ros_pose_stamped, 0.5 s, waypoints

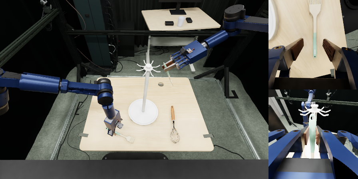R 496 -150 395, -28 87 -41, 95 31 1, 14. L 328 111 52, 1 -3 -100, -89 45 -2, 50. Base. Camera 24 1 803, 64 0 -77, 0 -100 -1
right_pose: {position: {x: 0.4964, y: -0.1504, z: 0.3946}, orientation: {x: -0.492, y: -0.681, z: -0.321, w: 0.437}}
right_gripper: {position: 0.0143}
left_pose: {position: {x: 0.3278, y: 0.1114, z: 0.0517}, orientation: {x: 0.523, y: -0.852, z: 0.015, w: 0.001}}
left_gripper: {position: 0.0497}
base: {forward: 0.0000, left: 0.0000, turn_left: 0.000}

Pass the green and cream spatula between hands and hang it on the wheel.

right_pose: {position: {x: 0.4974, y: -0.1478, z: 0.3936}, orientation: {x: -0.493, y: -0.681, z: -0.321, w: 0.437}}
right_gripper: {position: 0.0000}
left_pose: {position: {x: 0.3292, y: 0.1119, z: 0.0496}, orientation: {x: 0.543, y: -0.840, z: 0.004, w: -0.002}}
left_gripper: {position: 0.0503}
